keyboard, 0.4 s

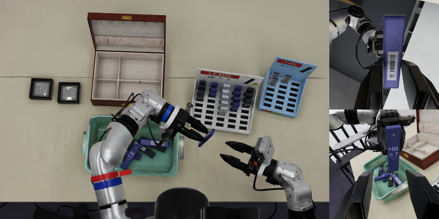R 162 1143 221, -91 8 41, 41 38 83, 38. L 103 1142 260, 86 20 -48, 41 30 86, 19. Camera 1367, 0 96 28, 100 0 0

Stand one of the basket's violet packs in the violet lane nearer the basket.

R> a6 w2 L> a1 f16 s17 k1 e2 j6 x13
